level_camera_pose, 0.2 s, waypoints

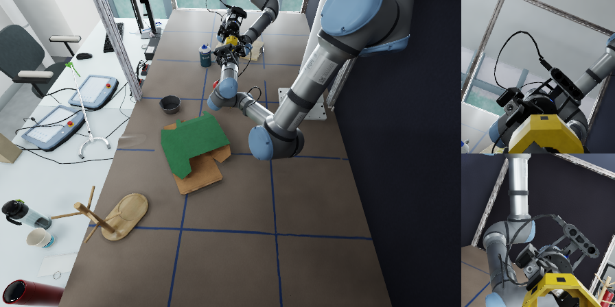R 12 642 1113, -3 3 -100, -92 -39 2, 87. L 12 641 1093, 4 -3 100, 93 -37 -5, 70. Camera 1008, 1 82 57, 100 -1 0
R503660528497503400408461502087 L503660523504497600593463495070

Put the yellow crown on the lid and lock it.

R503661527497503400408461502084 L503660523504497600593463495030
